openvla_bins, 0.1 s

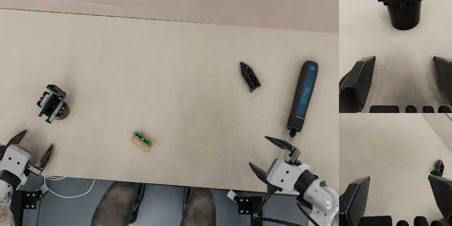R 202 87 927, -66 -48 57, 45 -87 -21, 65. L -313 67 998, 37 -72 59, 87 49 6, 66. Camera 1010, 0 -19 -98

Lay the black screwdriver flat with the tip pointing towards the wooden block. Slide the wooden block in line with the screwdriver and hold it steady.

132 124 129 129 140 121 203 136 129 127 126 128 128 210
